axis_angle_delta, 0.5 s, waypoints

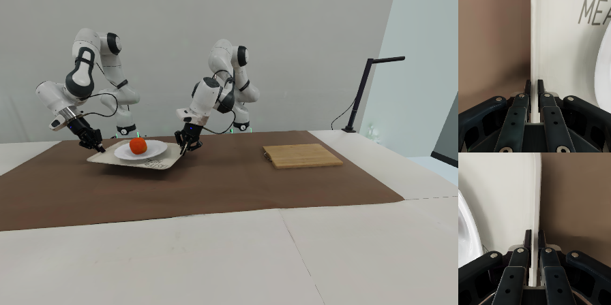R 540 -330 74, 14 55 -83, -22 -80 -56, 9. L 596 49 69, -14 -41 -90, -26 -86 43, 9. Camera 1493 172 453, -91 9 -40, 10 99 -1

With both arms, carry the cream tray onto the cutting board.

right position: -2.8 21.8 1.1; rotation: 0.00 -0.18 -0.98 5.4; gripper: 0.0
left position: -0.6 20.8 1.6; rotation: -0.05 -0.15 -0.99 3.4; gripper: 0.0
